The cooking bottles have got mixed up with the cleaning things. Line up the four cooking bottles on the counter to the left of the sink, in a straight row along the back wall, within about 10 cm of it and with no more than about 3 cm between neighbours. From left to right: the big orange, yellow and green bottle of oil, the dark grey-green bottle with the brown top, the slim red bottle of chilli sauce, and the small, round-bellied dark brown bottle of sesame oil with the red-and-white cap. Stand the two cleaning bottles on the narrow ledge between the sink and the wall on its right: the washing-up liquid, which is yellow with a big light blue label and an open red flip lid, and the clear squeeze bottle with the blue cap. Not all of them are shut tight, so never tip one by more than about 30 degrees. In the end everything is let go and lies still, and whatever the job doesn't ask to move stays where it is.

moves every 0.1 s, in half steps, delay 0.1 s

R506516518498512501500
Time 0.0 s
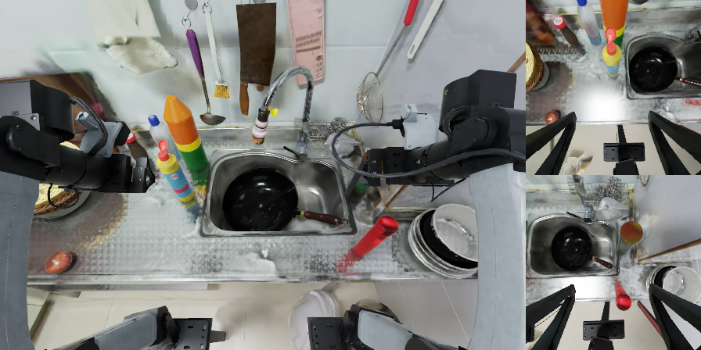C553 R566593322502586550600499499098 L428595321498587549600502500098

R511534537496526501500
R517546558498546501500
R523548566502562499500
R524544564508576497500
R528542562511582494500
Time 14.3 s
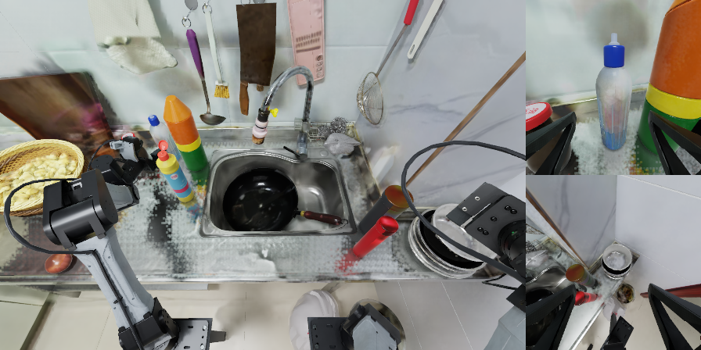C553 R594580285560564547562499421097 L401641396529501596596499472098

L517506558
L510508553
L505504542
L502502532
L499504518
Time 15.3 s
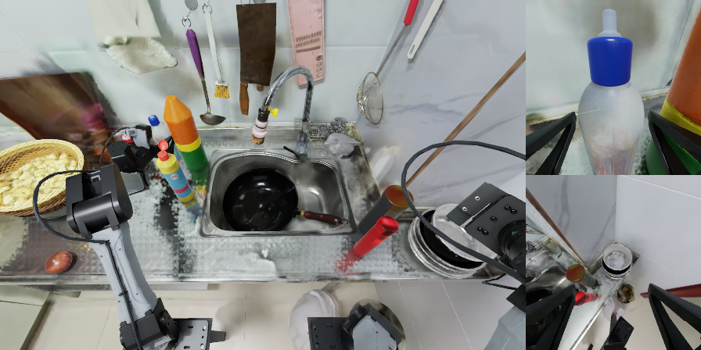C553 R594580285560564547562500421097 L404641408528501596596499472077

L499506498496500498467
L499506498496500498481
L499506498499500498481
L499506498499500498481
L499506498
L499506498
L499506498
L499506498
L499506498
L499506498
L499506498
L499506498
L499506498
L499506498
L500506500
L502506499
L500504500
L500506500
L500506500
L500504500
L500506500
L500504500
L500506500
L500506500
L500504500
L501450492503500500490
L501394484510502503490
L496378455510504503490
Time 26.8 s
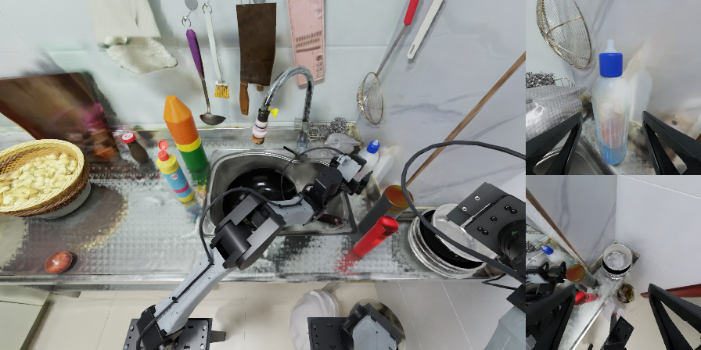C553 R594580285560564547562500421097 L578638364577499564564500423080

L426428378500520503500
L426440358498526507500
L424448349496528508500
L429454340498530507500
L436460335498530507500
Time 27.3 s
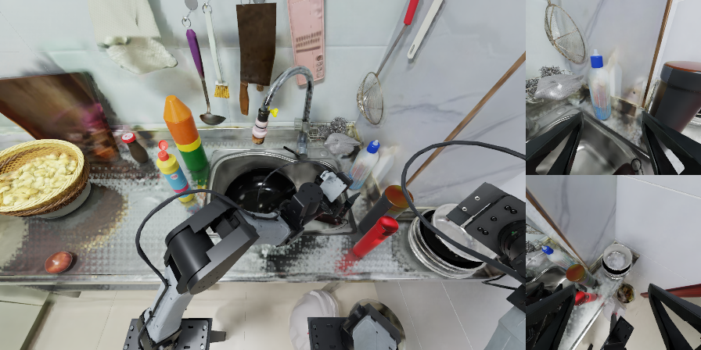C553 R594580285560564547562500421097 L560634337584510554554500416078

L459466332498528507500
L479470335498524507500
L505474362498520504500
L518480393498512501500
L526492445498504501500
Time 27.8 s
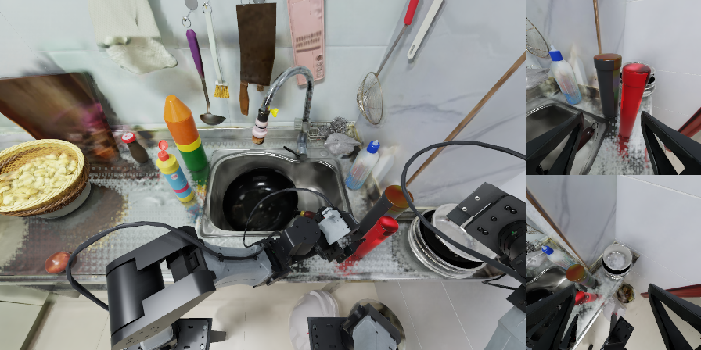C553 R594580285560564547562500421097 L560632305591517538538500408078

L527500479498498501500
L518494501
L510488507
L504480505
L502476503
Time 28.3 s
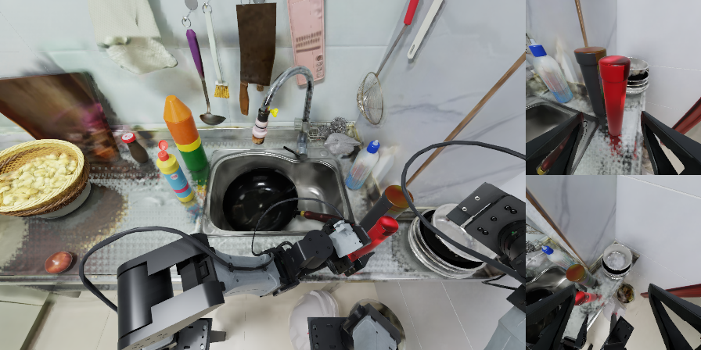C553 R594580285560564547562500421097 L563635302590520538538501408078

L503476500
L503478500
L503478500
L503476500
L503478500
L503476500
L503476500
L503476500
L503476500
L503476500
L502478499
L500480500
L499482498
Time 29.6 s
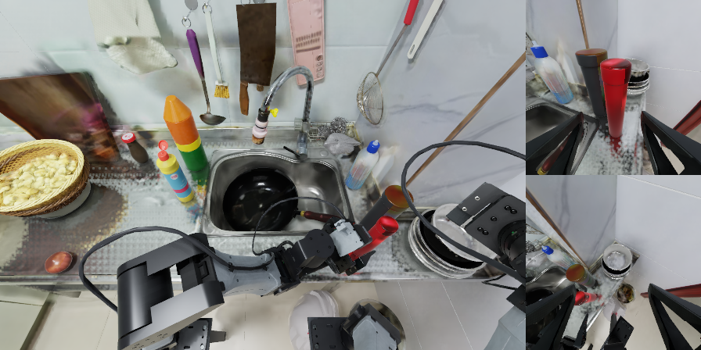C553 R594580285560564547562500421097 L563634303590520538539501408078

L500482500
L500482500
L500482500
L499482498
L499484498
L499484498
L499484498
L499484498
L514492499500500500500
L530500500498500501500
L543504507
L551522514
L546542517496500508500
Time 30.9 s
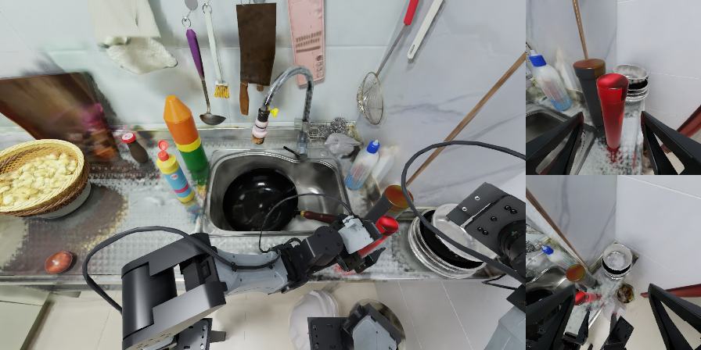C553 R594580285560564547562500421097 L570631304591517538539500408078

L543542517496500508500
L535532513
L527526512
L518528507
L511530504
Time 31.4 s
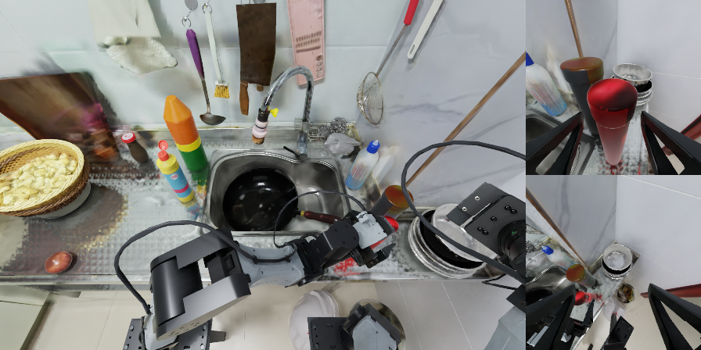C553 R594580285560564547562500421097 L577633307591519538539500408078

L505530504
L504530502
L503524500498500504460
L502520499500500503460
L502520499500500503465
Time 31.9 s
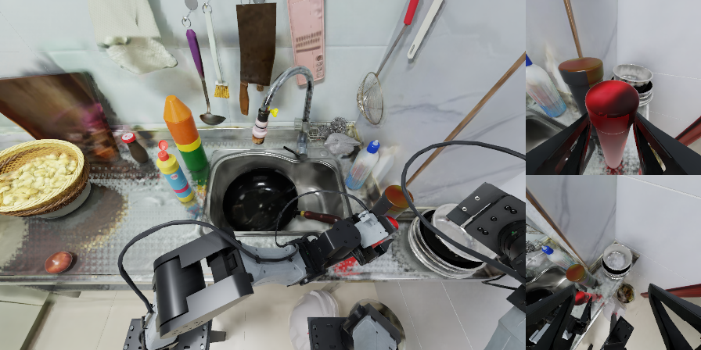C553 R594580285560564547562500421097 L577633307591519538539500408043

L503522500500500503479
L502522499500500503480
L502522499500500503480
L503522500
L502522499
L502522499
L502522499
L502522499
L502522499
L502520499
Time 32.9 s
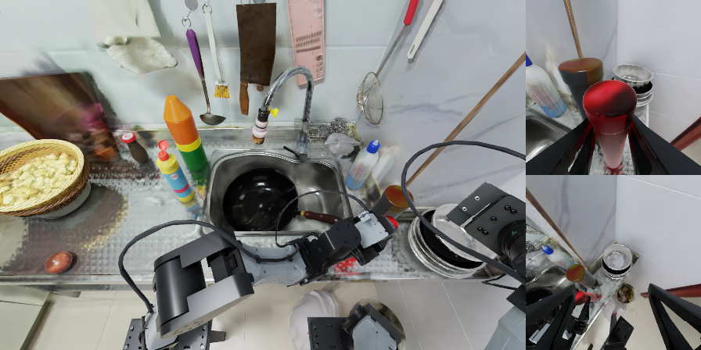C553 R594580285560564547562500421097 L577633307591518538539500408043

L500520500
L500520500
L500520500
L500520500
L500520500
L500520500
L499520498
L499520498
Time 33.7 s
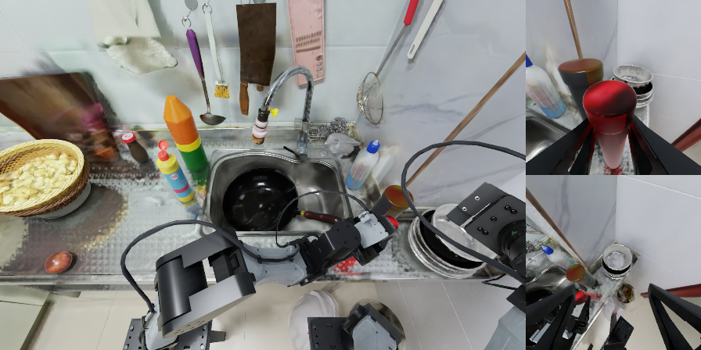C553 R594580285560564547562500421097 L577633307591517538539500408043

L499518498
L497418500506500488490
L494318499512500470490
L459318506512498473490
L426322512512496476490
L380334514513496475490
L340372528511492481490
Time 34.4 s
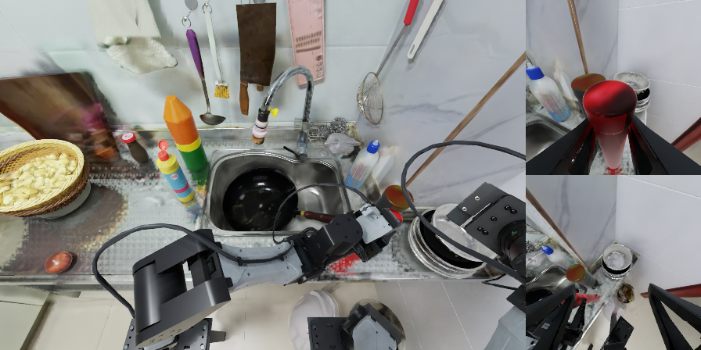C553 R594580285560564547562500421097 L570618307591514540540499408043

L323410533510490487490
L323426526510490490490
L325430516513492490490
L329432511514494489490
L329438508515494491490
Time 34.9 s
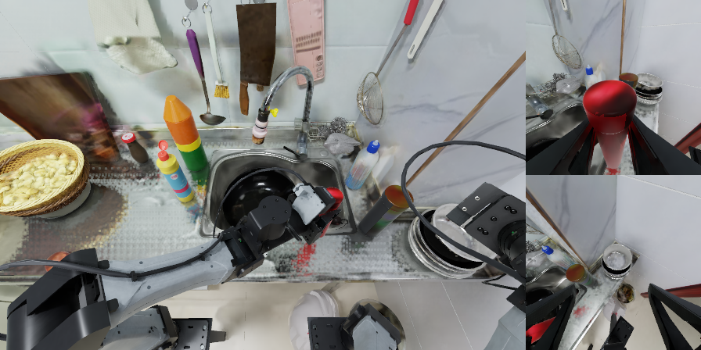C553 R594580285560564547562500421097 L534612317585514551552499414043

L331448504514494492490
L333458500515494493490
L338464496516494495490
L343470493516494498490
L349476490516496501490
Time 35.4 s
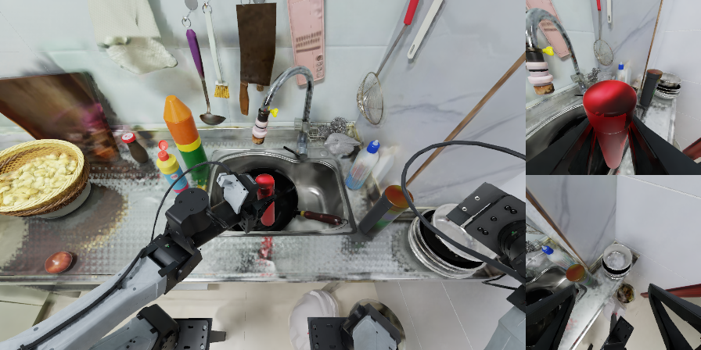C553 R594580285560564547562500421097 L500610323577514563563500423043

L357482489517498502490
L365486485516500505490
L369488490514502505490
L369486497513504507490
L367486501513504507490
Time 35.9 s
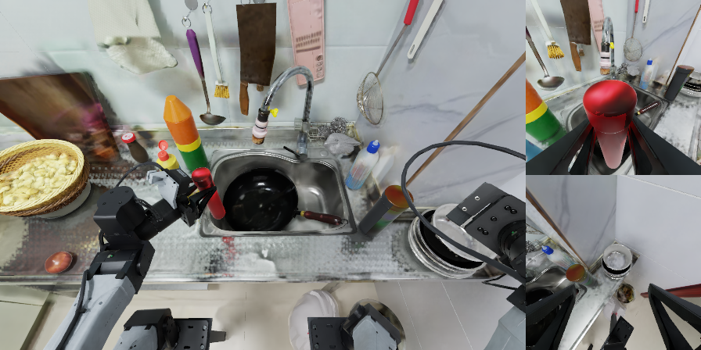C553 R594580285560564547562500421097 L459612329562516577578499437043

L367474504516504508490
L367454511524504512490
L368450519525504513490
L369454533527504515490
L370454547528502516490
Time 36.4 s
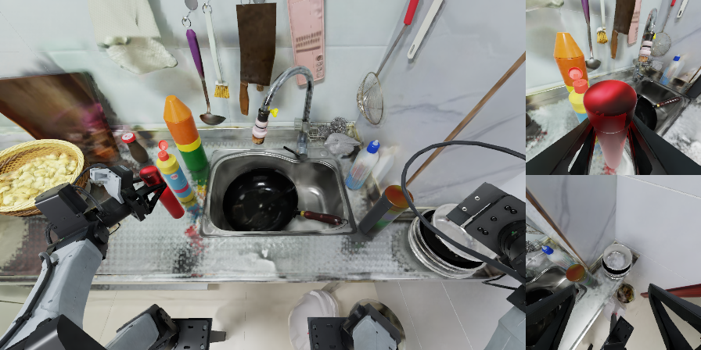C553 R594580285560564547562500421097 L425616337553520583585495447043

L380454570527500515490
L389452588524498514490
L417450612519502508490
L438450629514502505490
L464450644511500501490
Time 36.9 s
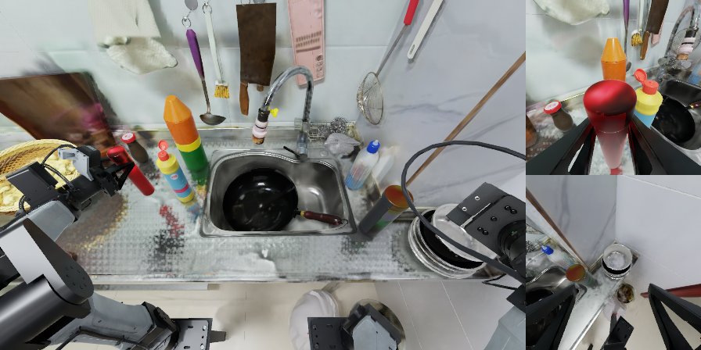C553 R594580285560564547562500421097 L402617356547516587587504451043

L492446653510500500490
L511444655509500498490
L520442654509498498490
L529440652510496500490
L535440650510496500490
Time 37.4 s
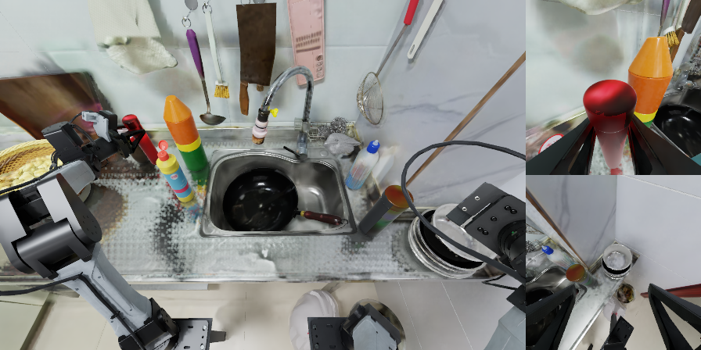C553 R594580285560564547562500421097 L402617394549515586587504450043

L538444637510496500490
L535446624513496500490
L526456596513496500490
L518462572513496500490
L509482541511496501490
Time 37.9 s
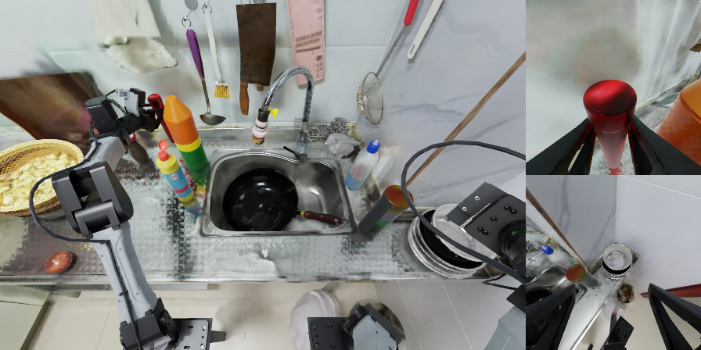C553 R594580285560564547562500421097 L410620420549514586587502450043

L503496523510496503490
L499498508508498501490
L497498502508500501490
L498496497504500499490
L498504494499500498490
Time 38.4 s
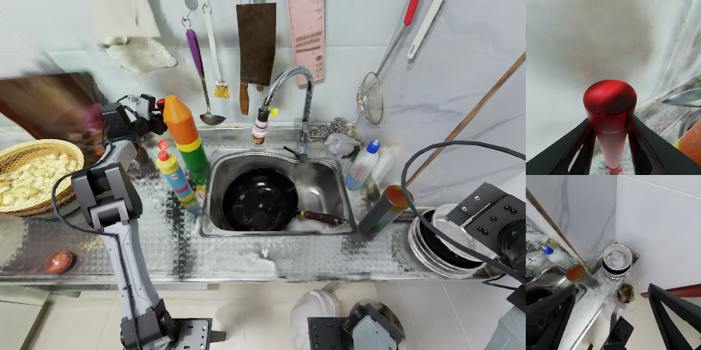C553 R594580285560564547562500421097 L411629424547514587588502452043

L500516493495502496490
L500526493492502496490
L500514493495502496490
L501496492
L501496492
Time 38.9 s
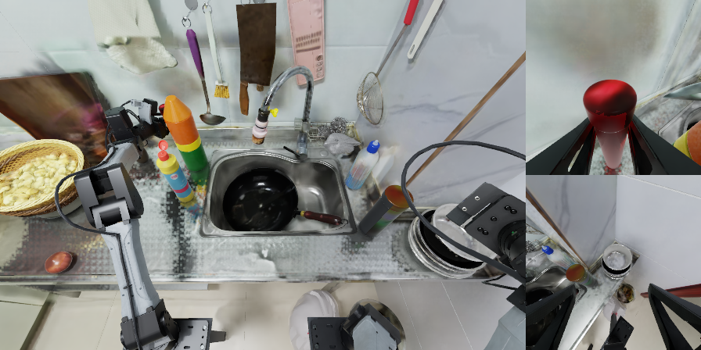C553 R594580285560564547562500421097 L411633424548517586588499452043

L501496492
L501496492
L501496492
L501496492
L502496493
L501496494
L501496494
L501496494
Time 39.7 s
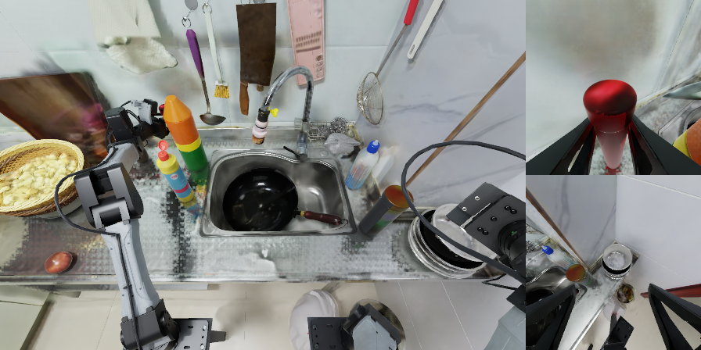C553 R594580285560564547562500421097 L411633423548516586587499452043

L501496494
L501496494
L501496494
L501496494
L500496497
L499496498
hold
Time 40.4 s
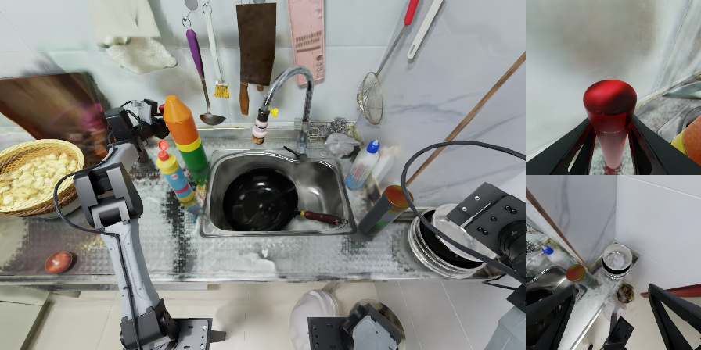C553 R594580285560564547562500421097 L411633423548516586587499451043

L499496498
L499496498
L499496498
L499496498
L499496498
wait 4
L498476501504498502490
L498454501510498503490
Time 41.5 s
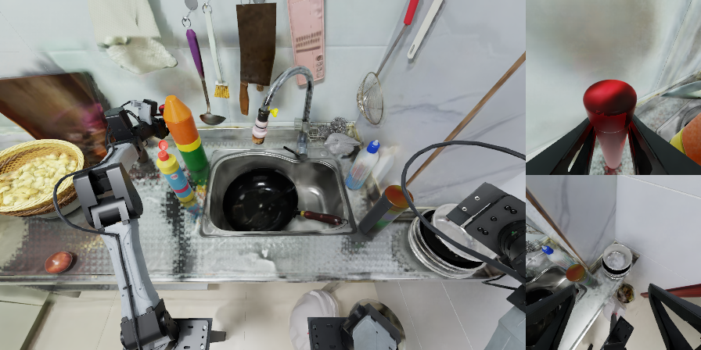C553 R594580285560564547562500421097 L411633423549517586587498451043

L498456501510498503532
L497458502510498503532
L498458501511500504522
L498458501512500506500
L497458502510500507500
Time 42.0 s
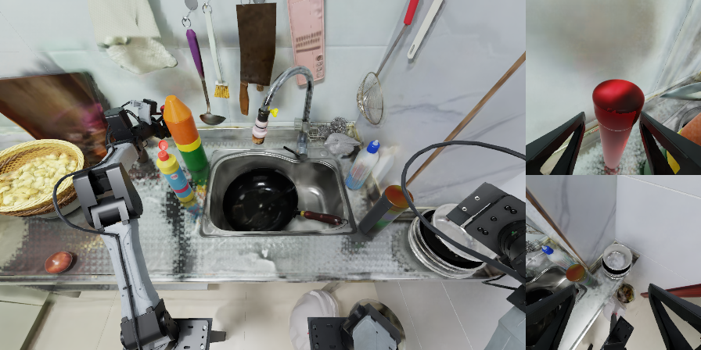C553 R594580285560564547562500421097 L411633423549517586587496451073

L497458502510498507500
L480438477516498511500
L463416452520498513500
L449408418521498511518
L444408394523498513518
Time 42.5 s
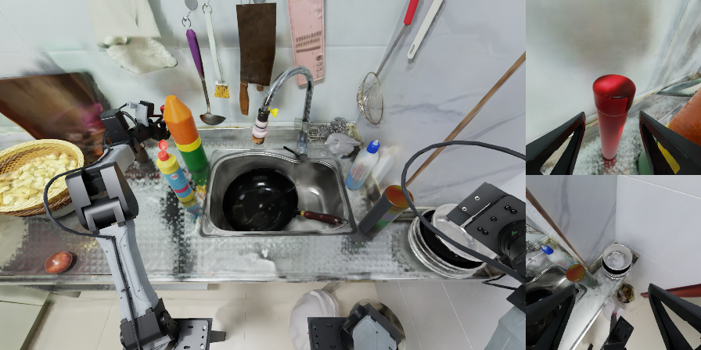C553 R594580285560564547562500421097 L407630416548517586588495452083

L453430377519496511509
L467454372516496511500
L478472363515496509500
L481480358513496507500
L485482350513492507500
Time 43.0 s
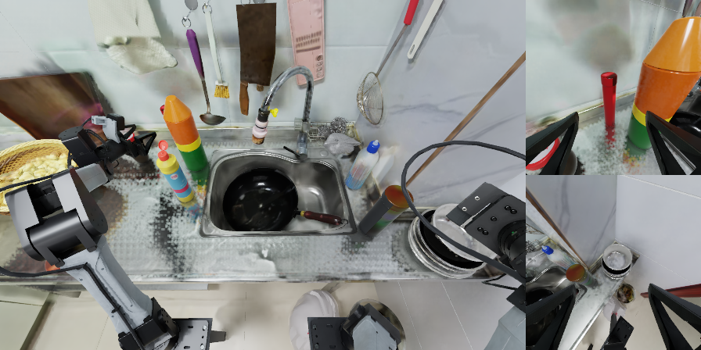C553 R594580285560564547562500421097 L399624386543512589590498457091

L490480349513490507500
L509486351512488506500
L524492358511486504500
L552498374510482500500
L569502393510476500500
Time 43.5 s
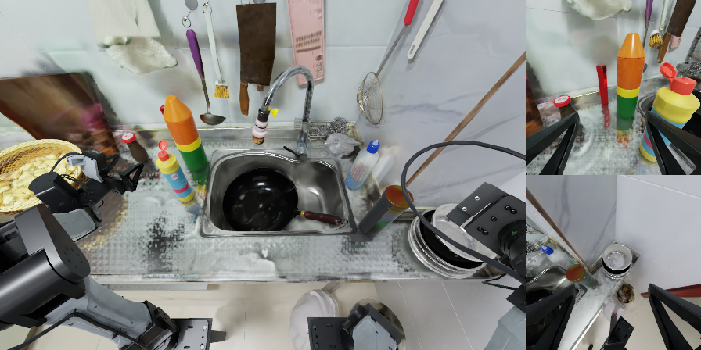C553 R594580285560564547562500421097 L402623353534507594594501466091

L589504419510472497500
L593504441512464496500
L577502476509466495500
L548502501506468495500
L514498527506470498500
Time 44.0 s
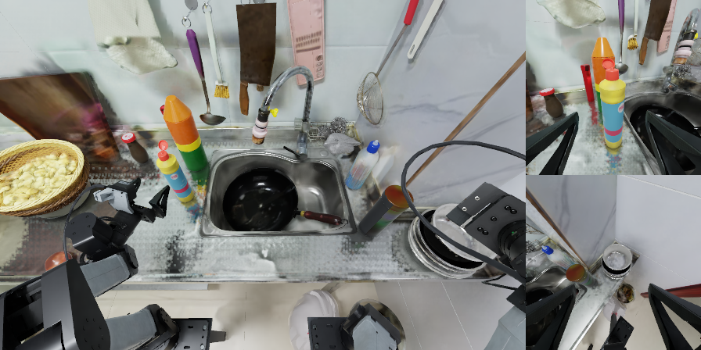C553 R594580285560564547562500421097 L424625339526502597597499474091

L498500540504474499500
L486498534503478500500
L481498525501482502500
L481486517506486505500
L485486514506490505500
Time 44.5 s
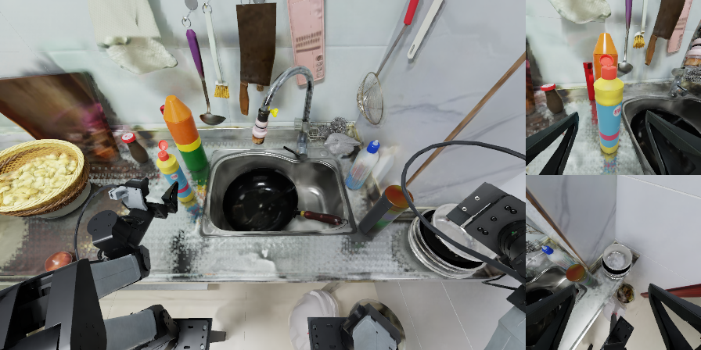C553 R594580285560564547562500421097 L426627342516502599599497484091

L488486514506494505500
L491486515506494505500
L491486515506494505500
L491486515506494505500
L493484513506496505500
L493486513506496505500
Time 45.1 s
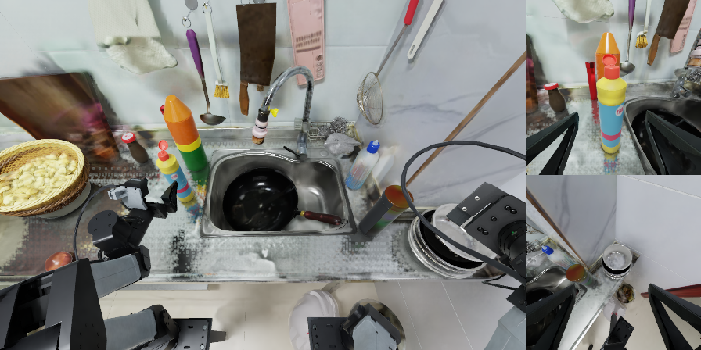C553 R594580285560564547562500421097 L425628343515502599599496485091

L493484513506496505500
L493484513506496505500
L493484513506496505500
L493484513506496505500
L493484513506496505500
L493484513506496505500
L494484512505496506500
L496488508504498505500
L496490505504498505500
L496490505504498505500
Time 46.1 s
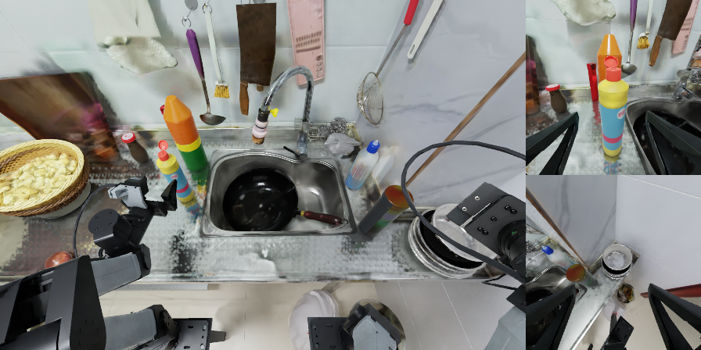C553 R594580285560564547562500421097 L425627344514501599599497486091

L496490505
L496490505
L498490504
L498490504
L498490504
L505492519502500506500
L508492534503500508500
L509494554503500508500
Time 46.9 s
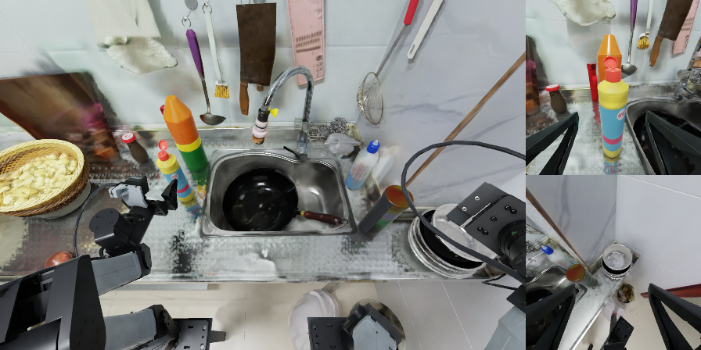C553 R594580285560564547562500421097 L426627345514501599599497486091

L504494565503498508500
L503492566503496508500
L502490564505496506500
L499492551504496505500
L498494540504496505500
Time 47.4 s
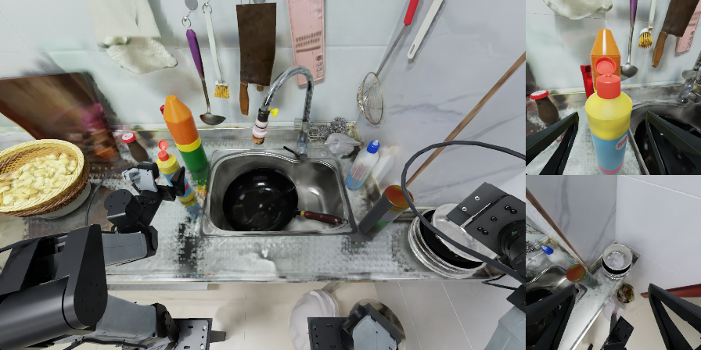C553 R594580285560564547562500421097 L428627358515502599599498485091

L497492525504496505500
L498494517504496505500
L497492512
L497494510
L496496505501498502460
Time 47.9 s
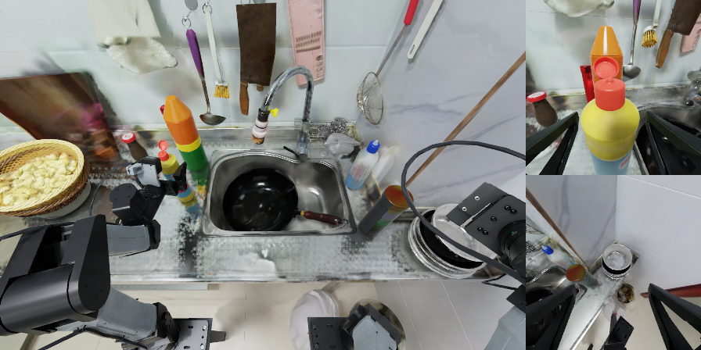C553 R594580285560564547562500421097 L428627360514502599599498486091

L498502501498500501460
L498500501498500501466
L500500500500500500479
L500500500500500500480
L498500501498500501480
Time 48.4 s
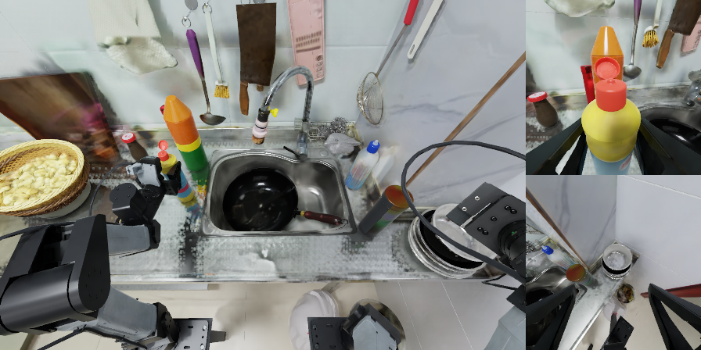C553 R594580285560564547562500421097 L428627361514502599599498486056

L500430500515500506490
L499358498531500511490
L517338492533504510490
L533322490536506510490
L576338484533518510490
L613366479529526508490
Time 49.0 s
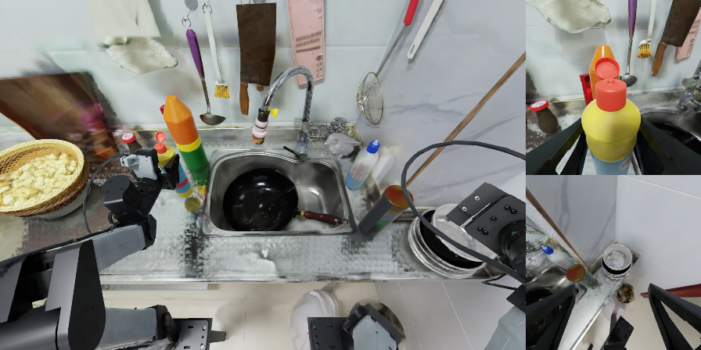C553 R594580285560564547562500421097 L433615359517500599599499483056

L643390476526534505490
L654398474525536503490
L657418477521536501490
L654432487517534499490
L653428488519534498490
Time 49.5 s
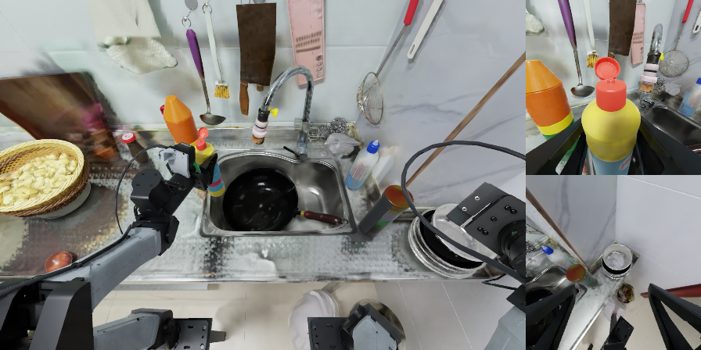C553 R594580285560564547562500421097 L468611354546500589589499454056

L654428493519532498490
L655428491519532495490
L656428493519532495490
L656428496519530493490
L657426497519530493490
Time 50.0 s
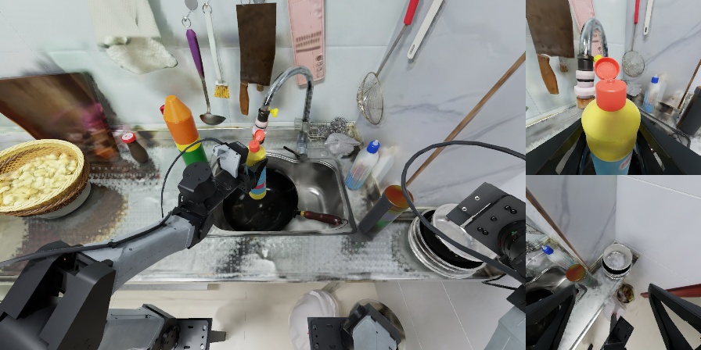C553 R594580285560564547562500421097 L504610351569500573573499431056

L660426498518532491490
L660424495520534490490
L662424497520534490490
L662426497517534489490
L662426494517534489490
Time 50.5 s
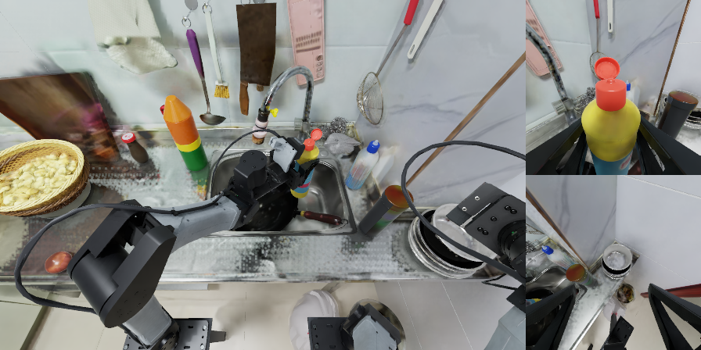C553 R594580285560564547562500421097 L539609351583500555555499417056

L662422491519534488490
L659420491519534485490
L657420490519534485490
L638426489517532487490
L620432488517530487490
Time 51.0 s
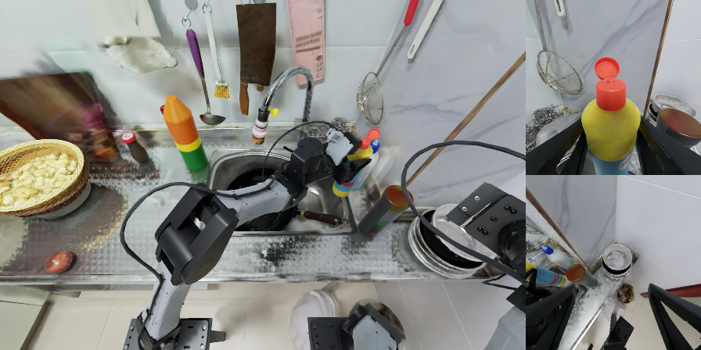C553 R594580285560564547562500421097 L574610352593500536536499407056

L590442489518524484490
L567452491518518484490
L538476491515512486490
L519494493511508489490
L508500494511506491490
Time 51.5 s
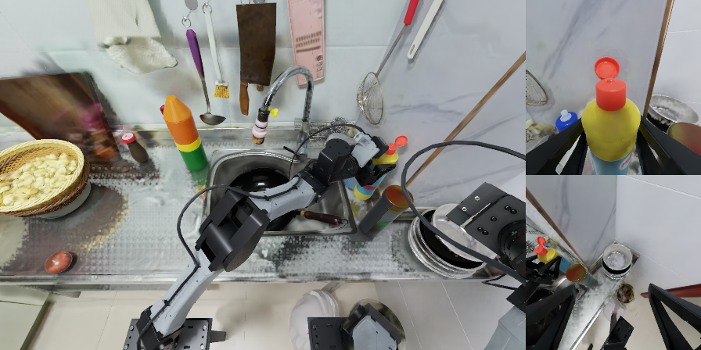C553 R594580285560564547562500421097 L588618352596499527527500404056

L504502495508504494490
L504512495505504496490
L502528493501504502490
L502532496498502504490
L503526498498502504490
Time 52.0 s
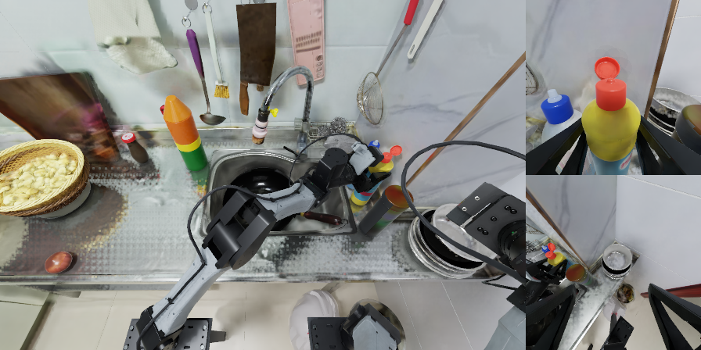C553 R594580285560564547562500421097 L588626352596501526526499404056

L502506496
L500506497
L502506499
L500506497
L502506496
L502506496
L500506497
L502506496
L502506496
L500506497
L500506497
L502506496
L502506496
L502506496
L502506496
L500506497
L502506499
L500506497
L500506497
L502506496
L502506499
L502506499
L500506497
L500504497
L502506499
L498504504500500500490
L495502509502498499490
L495500509502498499514
L498502507500498500514
L498502504500498500512
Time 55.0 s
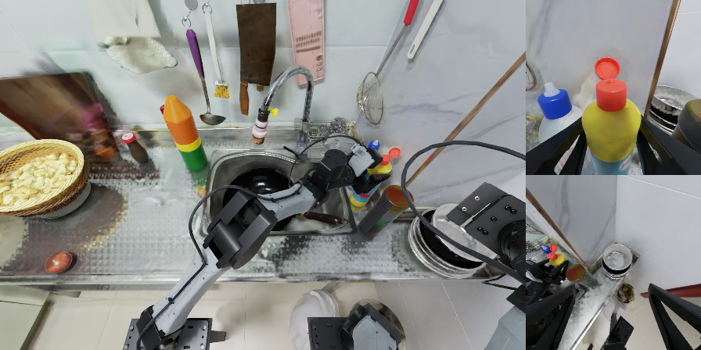C553 R594580285560564547562500421097 L589627352596502526526498404069

L498502504
L498504504
L498502504
L471478502503498498500
L444454500506498495500
L417452484503496498500
L394430478506494495500
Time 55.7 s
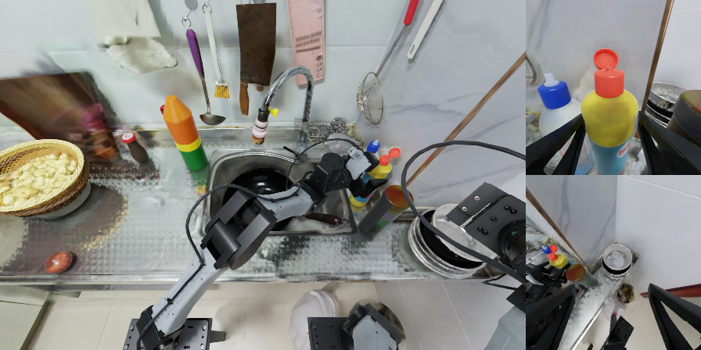C553 R594580285560564547562500421097 L585629350596503527527498404070

L409424451508486497528
L433438426506478501528
L460466399501466504513
L479486375499458508500
L489498377497456510500
